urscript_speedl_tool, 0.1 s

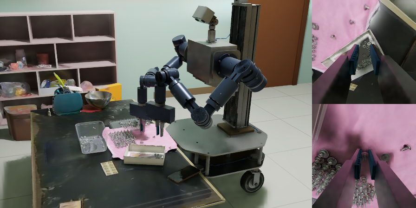R -81 819 1792, -1 100 -2, 82 -1 -57, 12. L 20 728 1545, -1 100 0, 77 1 -64, 19. Camera 848, 0 34 94, 100 0 0

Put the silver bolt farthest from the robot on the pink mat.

speedl(in_tool([0.000, -0.001, 0.010, 0.00, 0.00, 0.00]), a=5) # right
rq_move(255) # right
speedl(in_tool([0.000, 0.000, 0.000, 0.00, 0.00, 0.00]), a=5) # left
rq_move(204) # left
